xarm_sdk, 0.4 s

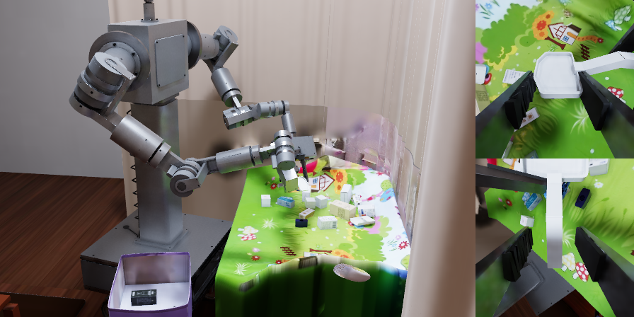R 532 -104 208, -11 59 -80, 54 -64 -54, 44. L 576 -34 206, 35 -45 -82, -75 -66 4, 42. Camera 943 -1737 923, -32 88 -34, 94 34 0
right.set_servo_cartesian([531.9, -104.3, 208.2, -145.9, -14.5, 30.8])
right.set_gripper_position(393)
left.set_servo_cartesian([575.8, -33.6, 206.1, 177.0, -35.0, -46.9])
left.set_gripper_position(371)

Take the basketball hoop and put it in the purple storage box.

right.set_servo_cartesian([532.3, -104.5, 208.3, -145.9, -14.4, 30.7])
right.set_gripper_position(82)
left.set_servo_cartesian([575.7, -33.6, 206.0, 177.0, -35.0, -46.9])
left.set_gripper_position(333)
